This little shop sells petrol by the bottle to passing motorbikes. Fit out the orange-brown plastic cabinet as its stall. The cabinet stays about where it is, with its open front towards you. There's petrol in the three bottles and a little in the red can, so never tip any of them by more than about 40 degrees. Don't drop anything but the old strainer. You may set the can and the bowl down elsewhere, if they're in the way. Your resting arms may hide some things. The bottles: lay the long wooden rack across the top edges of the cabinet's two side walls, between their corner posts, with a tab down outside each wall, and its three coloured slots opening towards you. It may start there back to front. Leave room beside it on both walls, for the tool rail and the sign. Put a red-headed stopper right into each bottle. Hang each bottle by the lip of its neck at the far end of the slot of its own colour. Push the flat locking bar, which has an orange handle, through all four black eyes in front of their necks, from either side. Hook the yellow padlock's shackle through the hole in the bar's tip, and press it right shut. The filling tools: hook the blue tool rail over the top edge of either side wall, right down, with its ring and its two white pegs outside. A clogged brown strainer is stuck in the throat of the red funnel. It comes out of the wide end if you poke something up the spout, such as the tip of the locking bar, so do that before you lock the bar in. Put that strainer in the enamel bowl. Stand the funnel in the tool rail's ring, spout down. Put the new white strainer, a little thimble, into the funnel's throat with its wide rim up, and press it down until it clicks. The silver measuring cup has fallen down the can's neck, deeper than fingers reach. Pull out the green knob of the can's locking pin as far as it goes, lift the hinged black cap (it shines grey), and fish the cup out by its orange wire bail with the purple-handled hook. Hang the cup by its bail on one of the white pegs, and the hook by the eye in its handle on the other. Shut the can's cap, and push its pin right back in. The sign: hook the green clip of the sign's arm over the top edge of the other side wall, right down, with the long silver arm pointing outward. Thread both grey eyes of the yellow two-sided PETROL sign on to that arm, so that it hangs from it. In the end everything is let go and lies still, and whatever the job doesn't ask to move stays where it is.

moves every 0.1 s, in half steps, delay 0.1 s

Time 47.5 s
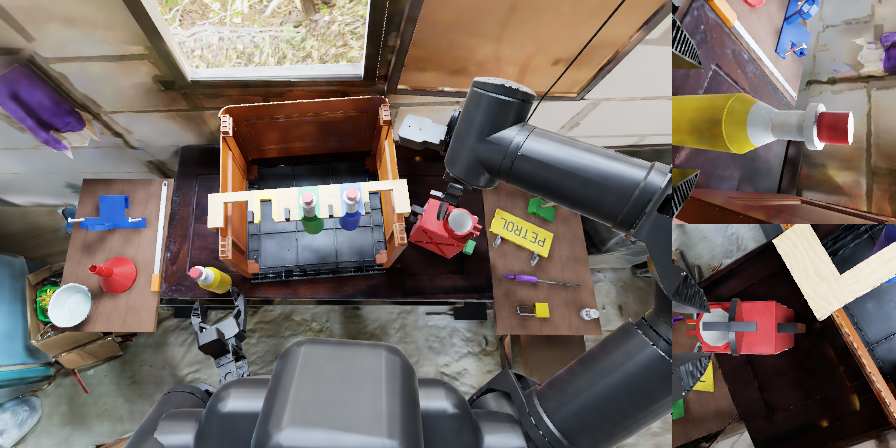C573 R561685322509600497543499590035e591593264 L418740278462535586592501540080e412677158

R591536444510508523511e624548395
R581552447510510523509e608566396
R576562454510510523505
R555562468508506517500
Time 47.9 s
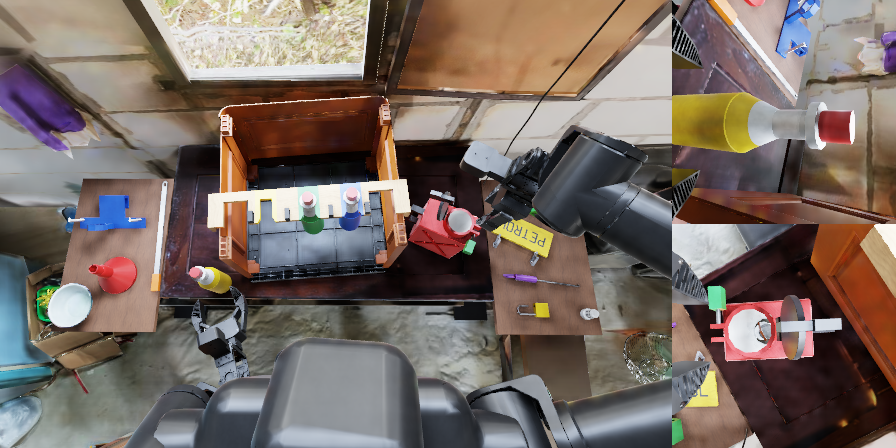C573 R579693312492600505549500587048e616604245 L418741278462535586592501540080e412677158

R532556481505502512500
R513528493505500506500
R506510495
hold
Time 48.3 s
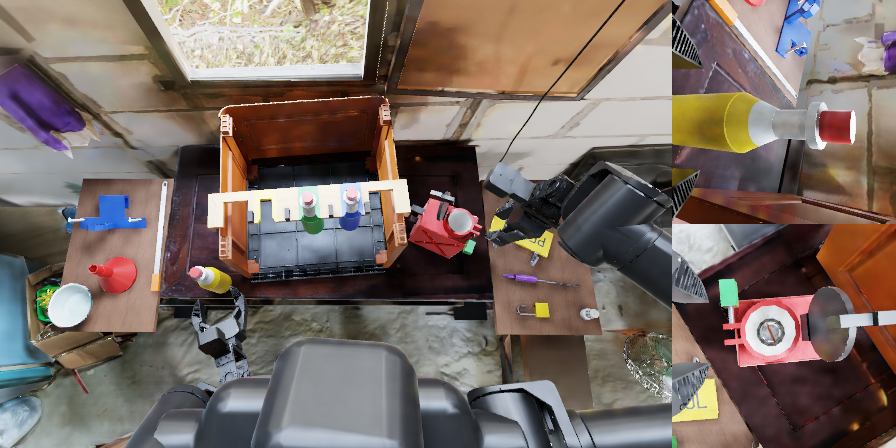C573 R585702309485598508551501586050e624616234 L418741278462535586592501540080e412677159

hold
hold
hold
hold
hold
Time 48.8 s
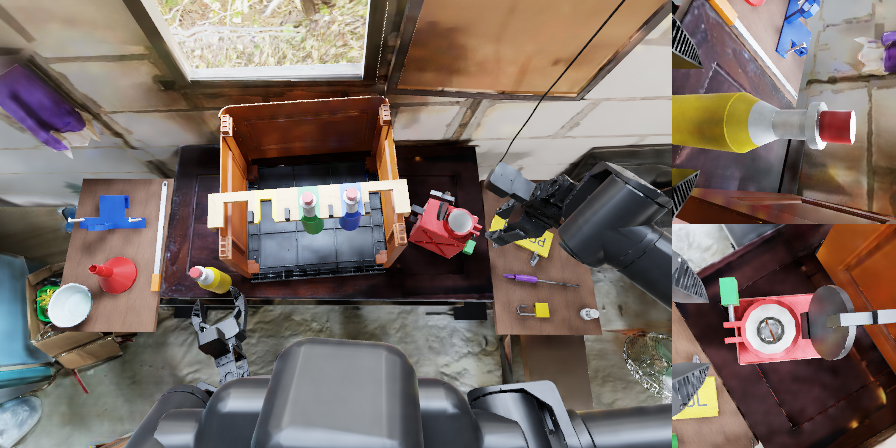C573 R585702309485598509551500586050e625616234 L418741278462535586592501540080e412678159

R525520489494496497500 L494504521
R552538479487490495500 L486506544
R566562461485486495500 L480508556
R567572449485482495500 L478512557
R559574446487482495493 L482512540
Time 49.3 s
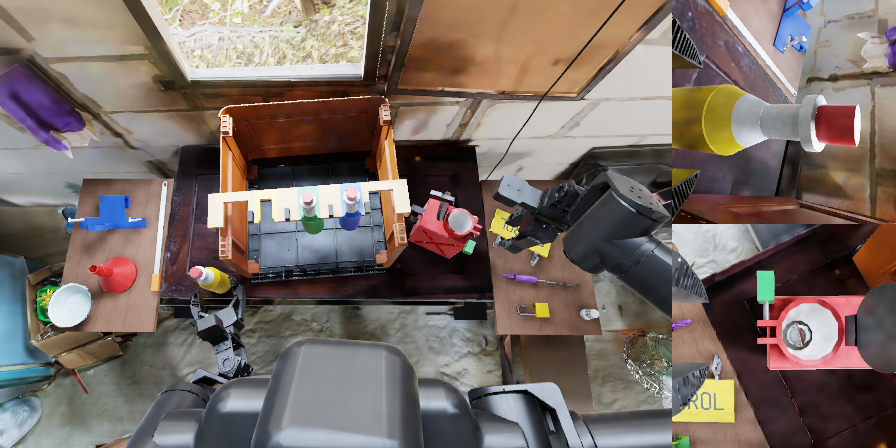C573 R596710304488599500542505591050e626620231 L415743286462536586592500540080e411682163

R553568452493482495493 L489506525
R558578454497480490491e504502476 L495502509500502500460
R567588451499480486495e499484488 L498500504500502500460
R578596452500480480500 L498500500500500500460
